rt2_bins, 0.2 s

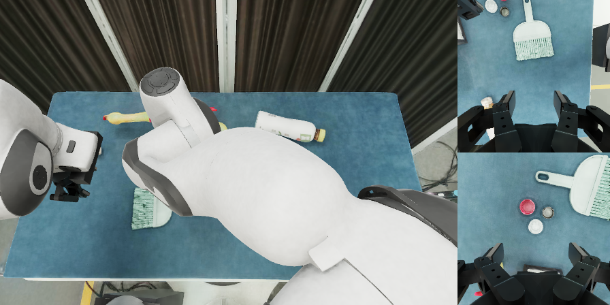R 432 135 129, 0 0 -100, -34 94 0, 85. L 304 319 255, 0 0 -100, -100 0 0, 50. Camera 128 -11 887, 39 4 -92, 9 -100 0

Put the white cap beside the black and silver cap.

1 128 128 128 128 128 128 1 128 128 128 128 128 128 106
